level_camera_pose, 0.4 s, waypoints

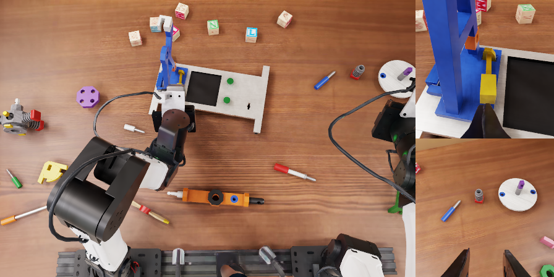R 373 651 268, 22 62 76, 96 0 -28, 27. L -86 827 365, 3 41 91, 100 -1 -3, 0. Camera 886, -1 95 30, 100 1 0
R593663317522562576596500472027 L478707341503541591600499497000

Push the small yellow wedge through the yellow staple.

R593663317522562576596500472026 L479707342504541591600500496000
